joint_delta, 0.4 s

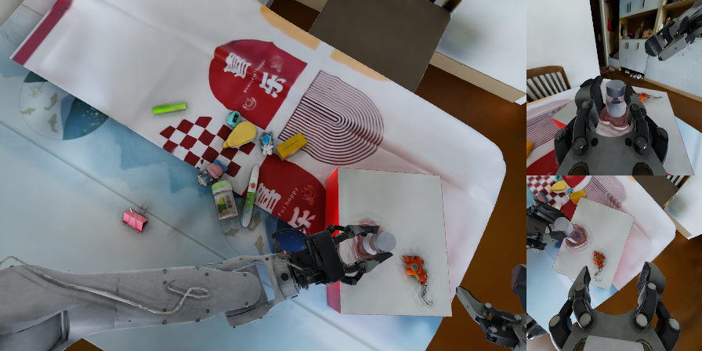R joints -31 -24 34 -90 -17 -26 41, 528 -276 222, 50 53 -68, 73 -68 0, 87. L joints 47 -81 -14 -64 46 16 33, 505 -118 189, 74 -65 18, -66 -75 0, 33. Camera 395 42 754, 20 11 -97, 50 -87 0

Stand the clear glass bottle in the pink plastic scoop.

R500500500500500500500501 L504480501552499482527497
